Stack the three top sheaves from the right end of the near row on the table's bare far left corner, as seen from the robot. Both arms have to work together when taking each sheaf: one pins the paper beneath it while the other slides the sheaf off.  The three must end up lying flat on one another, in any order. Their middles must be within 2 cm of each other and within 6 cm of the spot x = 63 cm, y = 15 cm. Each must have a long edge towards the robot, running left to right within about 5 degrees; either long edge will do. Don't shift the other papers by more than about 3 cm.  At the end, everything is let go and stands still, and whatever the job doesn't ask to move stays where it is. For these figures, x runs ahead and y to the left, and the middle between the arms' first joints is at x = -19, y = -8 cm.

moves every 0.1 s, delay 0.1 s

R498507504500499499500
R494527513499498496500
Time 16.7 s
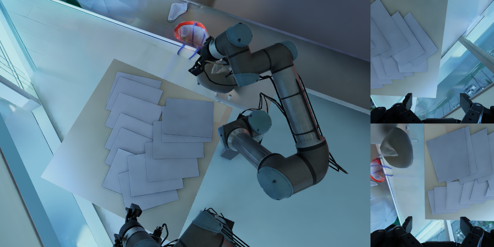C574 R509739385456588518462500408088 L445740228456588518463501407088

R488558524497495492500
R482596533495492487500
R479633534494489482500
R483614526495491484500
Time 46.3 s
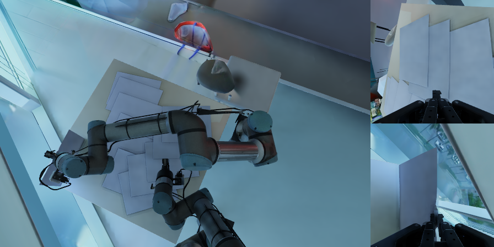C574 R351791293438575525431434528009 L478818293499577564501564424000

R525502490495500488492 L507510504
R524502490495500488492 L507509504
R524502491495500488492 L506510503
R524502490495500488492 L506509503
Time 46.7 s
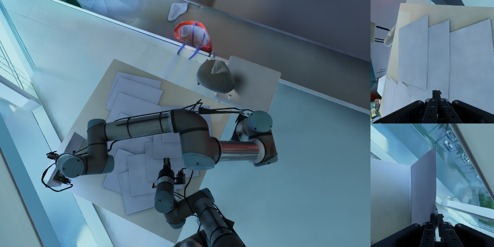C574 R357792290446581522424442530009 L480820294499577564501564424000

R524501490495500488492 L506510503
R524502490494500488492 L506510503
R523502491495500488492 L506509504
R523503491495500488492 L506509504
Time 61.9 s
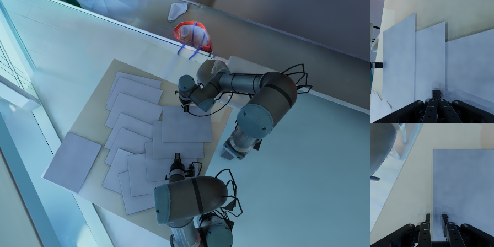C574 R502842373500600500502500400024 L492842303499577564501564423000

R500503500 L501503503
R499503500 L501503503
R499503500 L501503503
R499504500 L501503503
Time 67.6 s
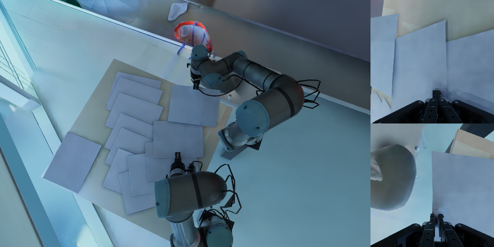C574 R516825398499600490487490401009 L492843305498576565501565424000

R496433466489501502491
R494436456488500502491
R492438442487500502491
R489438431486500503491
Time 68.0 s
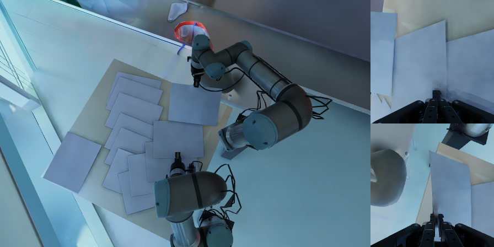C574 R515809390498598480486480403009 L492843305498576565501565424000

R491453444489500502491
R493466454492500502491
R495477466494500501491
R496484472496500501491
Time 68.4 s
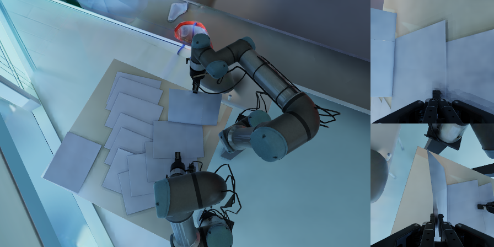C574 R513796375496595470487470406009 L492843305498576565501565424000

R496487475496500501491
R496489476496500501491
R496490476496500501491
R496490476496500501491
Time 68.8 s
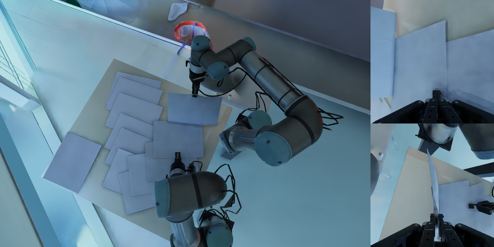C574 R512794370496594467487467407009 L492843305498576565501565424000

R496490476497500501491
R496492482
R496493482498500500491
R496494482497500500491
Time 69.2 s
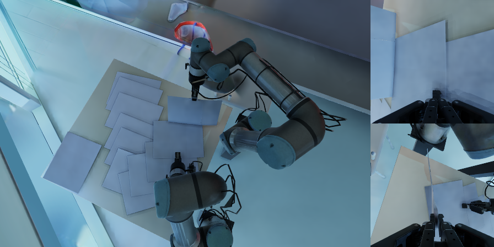C574 R512792364495593464487464408009 L492843305498576565501565424000

R496495479497500501491
R496495477497500501491
R496496477497500501491
R497497476496500501491
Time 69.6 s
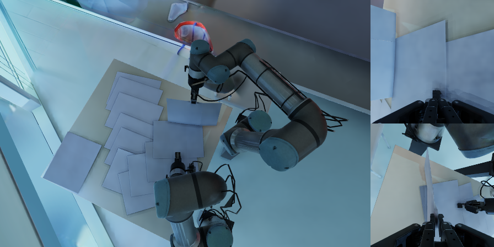C574 R511790359495592462488462409009 L492843305498576565501565424000

R497497478496500500491
R497497479497501500491
R497497481497501500491
R498498485
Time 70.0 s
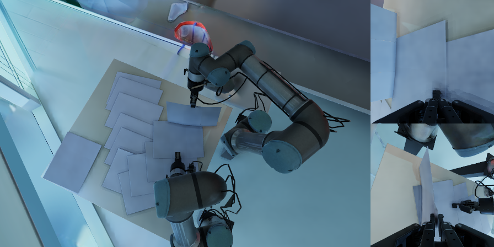C574 R510790355494591460487459410009 L492843305498576565501565424000

R499482489
R499467493
R499468496
R499473498
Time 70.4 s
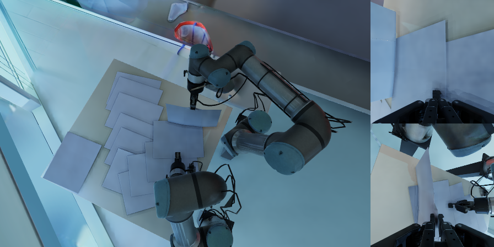C574 R510787352494591458487458410009 L492843305498576565501565424000

R499483499
R500491500
R500495500
R500497500
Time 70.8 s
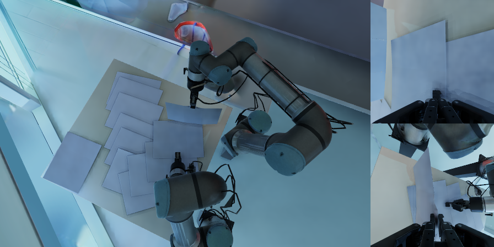C574 R510782351494591458487458410009 L492843305498576565501565424000

hold
hold
hold
hold
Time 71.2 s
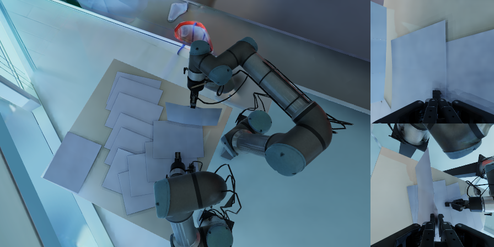C574 R510781351494591458487458410009 L492843305498576565501565424000

hold
L500495500
L500489500
L493474482
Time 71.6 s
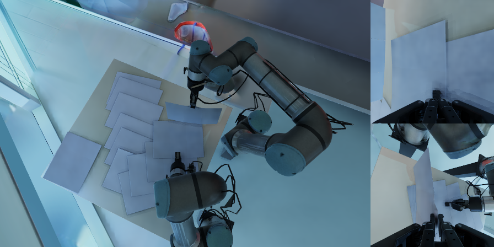C574 R510781351494591458487458410009 L492843305498576564501565424000

L485460465
L478450449
L473445438
L479457449
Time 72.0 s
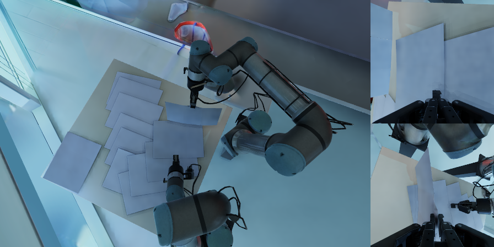C574 R510781351494591458487458410009 L489835298499577564502564423000

L485470463
L492483478
L496491489
L499496495
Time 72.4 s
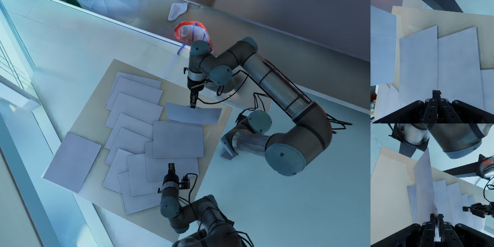C574 R510781351494591458487458410009 L485827288499577564502564423000

L500498497
hold
hold
hold
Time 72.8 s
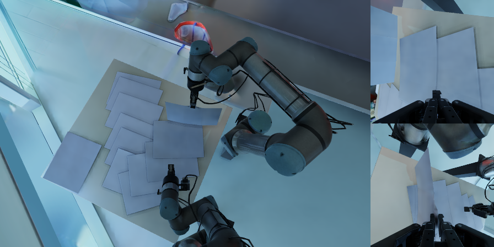C574 R510781351494591458487458410009 L485826287499577564501564423000

hold
hold
R499500501
R497499503
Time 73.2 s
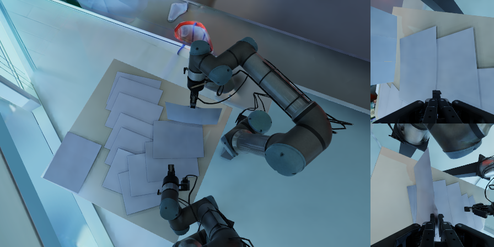C574 R510781351494591458487458410009 L485826287499576564501564424000

R493498507502502499491
R488495511503503498491
R482494516505505497491
R476492521507507496491
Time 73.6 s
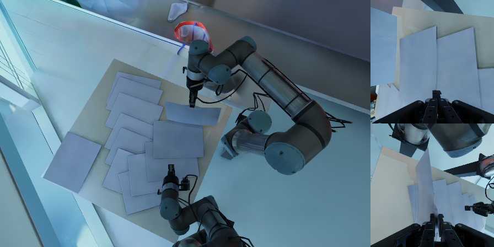C574 R508781353495591459485459410009 L485826287499577564501564423000

R470491525508509495491
R463489529509511494491
R456488532511512494491
R448488534512514494491
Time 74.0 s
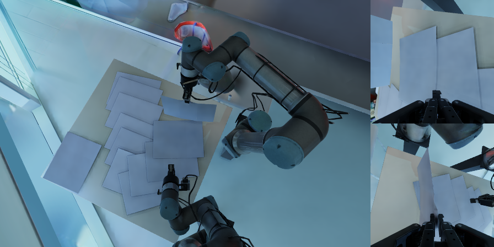C574 R502779358496594465478465409009 L485826287499577564501564423000

R440488535513516495491
R432488536514518496491
R424488535515520497491
R416488533515522499491
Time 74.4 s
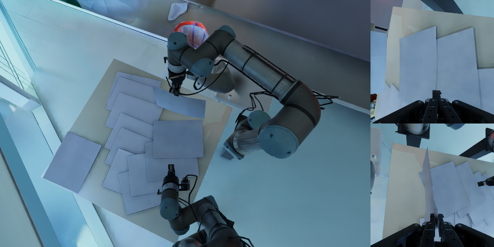C574 R488776366497597475465476410009 L485826287499577564502564423000

R408489529516523501491
R400490525516524503491
R393491520516526505491
R387492513515527507491
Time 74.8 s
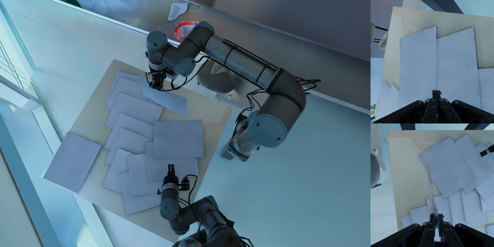C574 R467774374494599489448487416009 L485826287499577564502564423000

R381494506514528509491
R377496497513529512491
R375498488511530514491
R373500479510530517491
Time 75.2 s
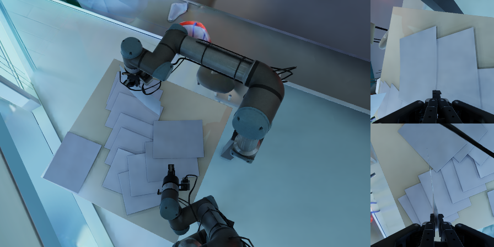C574 R439772376486599504430493429009 L485826287499577564502564423000

R374502470508530519491
R375503461506530521491
R378505452504530522491
R408504460502522518491
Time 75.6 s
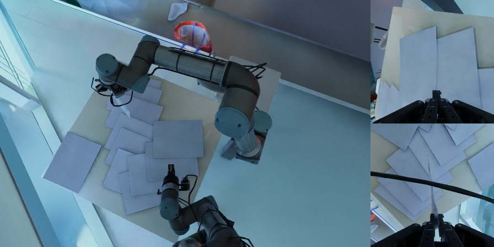C574 R409773370474595516416486447009 L485826287499577564501564423000

R411506453500522519491
R414507447499522520491
R411509437497523522491
R410511428495524524491
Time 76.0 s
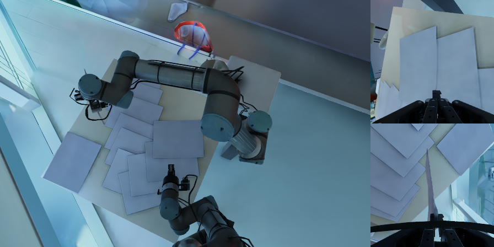C574 R387774358463590523411473464009 L485826287499577564501564423000

R413512421493524525491
R419513417492523526491
R426514415490522526491
R435515415489520525491
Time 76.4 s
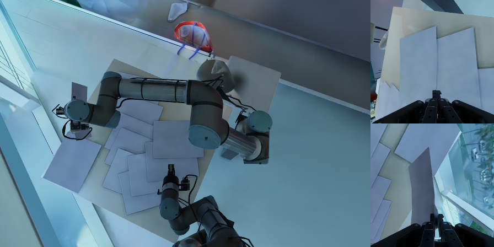C574 R366777340451583527413454484009 L485826287499577564501564423000

R443515416488519524491
R451515419488517522491
R459514423488515521491
R466513429488514519491
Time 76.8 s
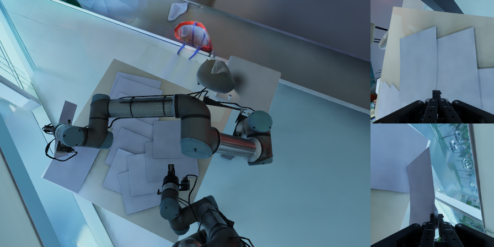C574 R351781320440574529423437503009 L485826287499577564501564423000

R472512435489512517491
R478510443490510515491
R483509452491508512491
R487507462493506510491
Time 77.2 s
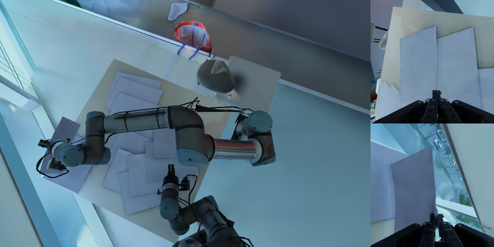C574 R344784304433568529434427517009 L485826287499577564501564423000

R491505473495504507491
R495503483497503505491
R497501490498502503491
R498500495
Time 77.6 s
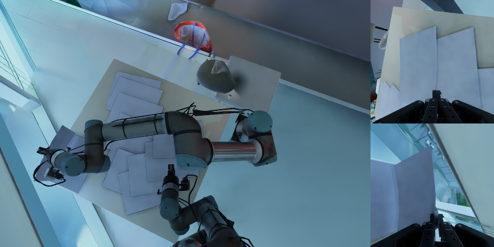C574 R342786297429565529439424523009 L485826287499577564501564423000

R499500497
hold
hold
hold
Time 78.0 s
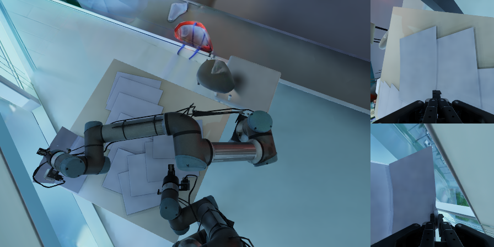C574 R342786296429564529440423524009 L485826287499577564501564423000

hold
hold
hold
R504504499499499498491 L499502498500498500500
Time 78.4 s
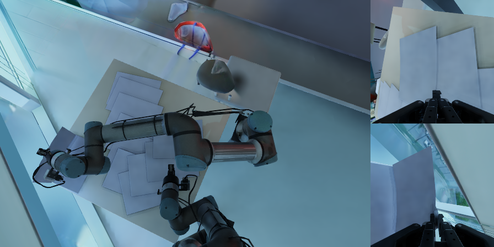C574 R342786296429564529441423524009 L485826287499577564501564423000

R509508497499499496491 L498505495
R513512495498499495491 L497507493
R514511495498500495491 L497508492500498500500
R517508494497500494491 L497508492
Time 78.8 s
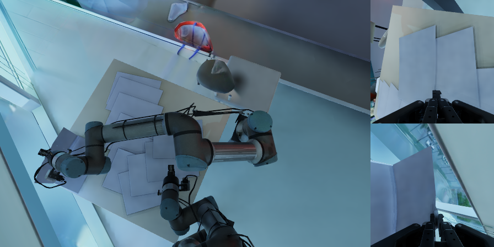C574 R343788295430566528439425524009 L484827286498577564502564423000

R519506492497500493491 L497508492500498500500
R521504491497500492491 L497508492
R523503491496500491491 L497508492500498500500
R523502491496500491491 L497508492
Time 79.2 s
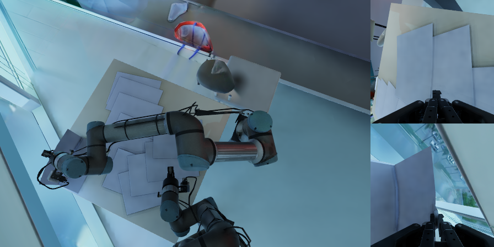C574 R348790294435571526434430526009 L483829284497577564504564423000

R524502490496500490491 L497508492500498500500
R524502490495500489491 L497507492
R525502490495500489491 L497507492500498500500
R525502490495500488491 L497507492
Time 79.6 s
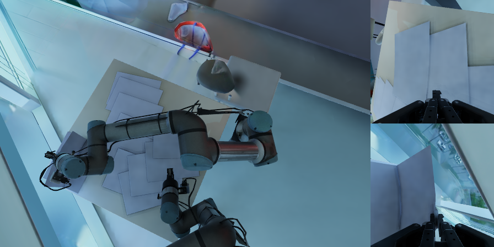C574 R352791292440576524429435528009 L483831283496577564505564424000

R524502490495500488491 L497507493
R524503490495500488491 L497508493500498500500
R524504490495500487491 L497508493
R524505490495500487491 L497508492
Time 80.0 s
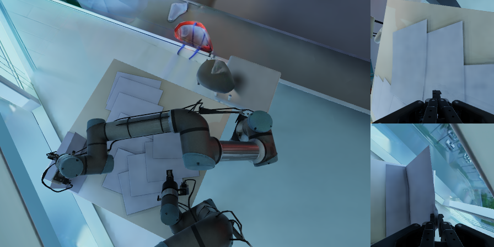C574 R358792290448583521423444531009 L482833281495577564506564424000

R525506490495500487491 L497508492500498500500
R524506490495500487491 L497507492
R524507491495500487491 L497507492500498500500
R524508491494500488491 L497507492
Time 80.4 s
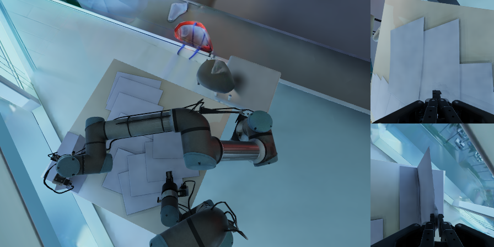C574 R364793287457588518418453533009 L481835279494577564507564424000

R524508491494500488491 L497508492500498500500
R524509491495500488491 L498508492
R523509491495500488491 L498508492500498500500
R523510492495500489491 L498506494
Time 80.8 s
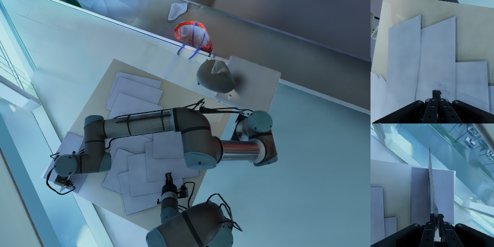C574 R369795285466593514414463534009 L481836277493577564508564424000

R523510492496500490491 L499504496
R522511492496500490491 L499502498
R523511492496500491490
R523512492496500491490
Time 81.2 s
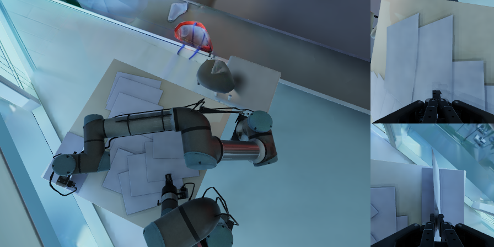C574 R374797283474596511411472535010 L480838276492577564509564424000

R520514493497500492490
R518517494497500492490
R516519495497500493490
R514521495497500493490
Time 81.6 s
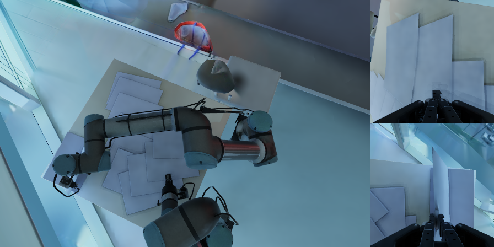C574 R379800281480598508409479536011 L480838276492577564509564424000

R513521496498500494490
R508522498498500495490
R503525500499500496490
R500526502
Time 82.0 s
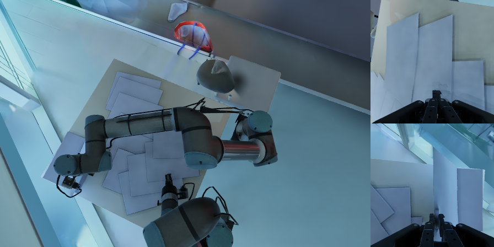C574 R381804280484599506408483536011 L480838276492577564509564424000

R497526503
R496526503
R495526504
R495526504
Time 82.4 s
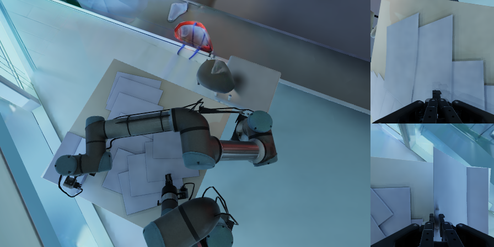C574 R381810280486599506408485536012 L480838276492577564509564424000

R494526504
R494526504
R494526503
R494526503
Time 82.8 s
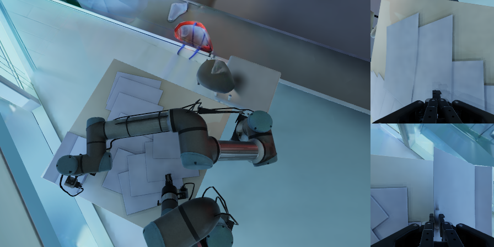C574 R379816281486599506408485536012 L480838276492577564509564424000

R494526503
R494526504
R494526504
R494525504
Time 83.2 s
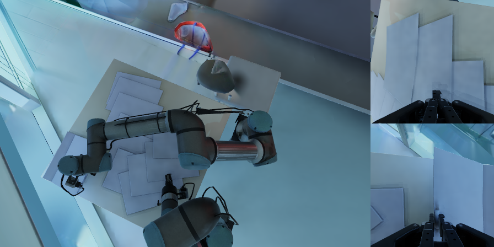C574 R378821281486599506408485536012 L480838276492577564509564424000

R494525504500501501490
R494524504
R494523504
R495522504
